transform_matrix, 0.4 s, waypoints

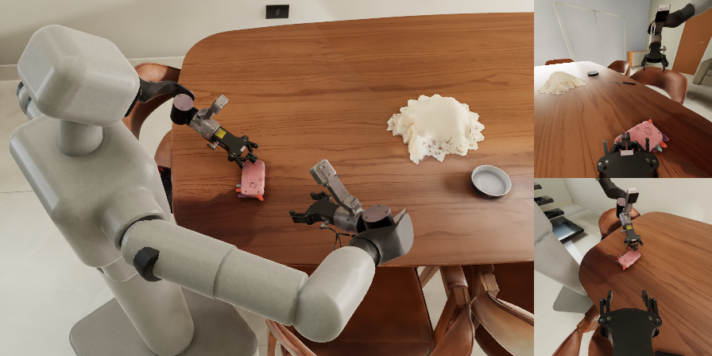R 393 -191 155, -7 82 -57, 100 8 1, 69. L 429 72 56, 37 -87 -34, -92 -39 0, 2. Camera -85 -644 1162, 37 46 -81, 78 -62 0
right matrix: -0.052 0.997 -0.065 0.393 0.571 0.083 0.817 -0.191 0.819 0.005 -0.574 0.155; gripper: 0.069
left matrix: 0.131 -0.921 0.366 0.429 -0.315 -0.389 -0.866 0.072 0.940 -0.002 -0.341 0.056; gripper: 0.002

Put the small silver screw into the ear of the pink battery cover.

right matrix: -0.052 0.997 -0.065 0.393 0.571 0.083 0.816 -0.191 0.819 0.005 -0.574 0.155; gripper: 0.071
left matrix: 0.068 -0.950 0.304 0.427 -0.236 -0.312 -0.920 0.082 0.969 -0.009 -0.246 0.053; gripper: 0.000
